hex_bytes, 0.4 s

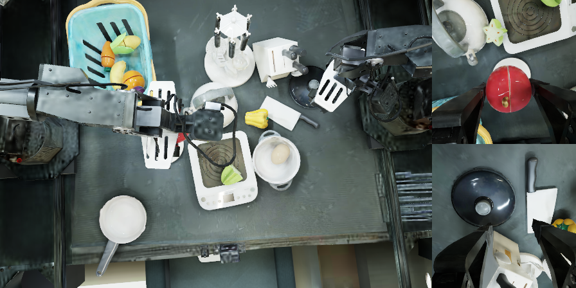R 241 633 203, -2 100 -2, -56 -3 -83, 47. L -86 566 96, 17 98 4, -4 5 -100, 50. Camera 733, 0 99 12, 100 0 0

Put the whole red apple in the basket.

7B56B085883481381E4464B13AD6D88818157E6DFA
